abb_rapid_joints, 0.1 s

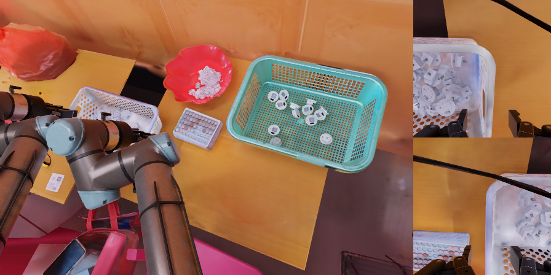R joints 127 -61 78 -126 -106 39, 568 283 111, 42 -4 -91, 8 100 0, 56. L joints 115 -71 94 -135 -102 27, 592 583 109, 42 -3 -91, 8 100 0, 58. Camera 331 -132 865, 32 27 -91, 28 -94 -18
T_ROB_R: MoveAbsJ [127.0,-60.7,78.4,-126.1,-106.4,39.2], vmax, fine, tool0;
T_ROB_R: g_MoveTo 55.9;
T_ROB_L: MoveAbsJ [114.9,-70.8,93.8,-134.8,-101.9,27.5], vmax, fine, tool0;
T_ROB_L: g_MoveTo 57.8;

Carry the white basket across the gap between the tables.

T_ROB_R: MoveAbsJ [127.5,-64.0,72.0,-116.7,-106.5,39.7], vmax, fine, tool0;
T_ROB_R: g_MoveTo 56.5;
T_ROB_L: MoveAbsJ [115.3,-74.8,87.7,-124.7,-102.1,27.8], vmax, fine, tool0;
T_ROB_L: g_MoveTo 57.1;
